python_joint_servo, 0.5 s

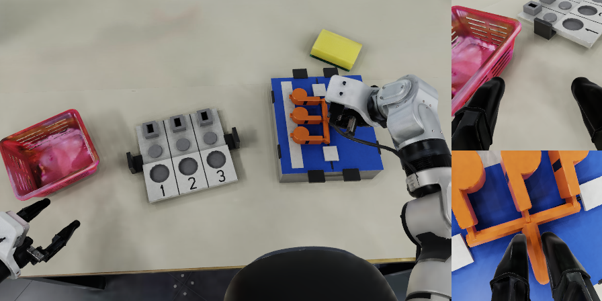R joints -79 -44 42 53 3 21 71, 408 -176 73, 31 37 -88, 91 -37 16, 16. L joints 8 56 32 22 -33 -3 -70, 239 334 82, 76 -51 -41, -59 -80 -9, 54. Camera 76 54 682, 41 -2 -91, -4 -100 0
right.servo_j([-1.379, -0.761, 0.727, 0.920, 0.044, 0.358, 1.242])
right.gripper.move(0.016)
left.servo_j([0.139, 0.975, 0.563, 0.379, -0.582, -0.055, -1.225])
left.gripper.move(0.054)

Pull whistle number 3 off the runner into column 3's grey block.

right.servo_j([-1.412, -0.797, 0.724, 0.860, 0.050, 0.422, 1.295])
right.gripper.move(0.000)
left.servo_j([0.034, 1.018, 0.479, 0.161, -0.744, 0.200, -1.231])
left.gripper.move(0.038)
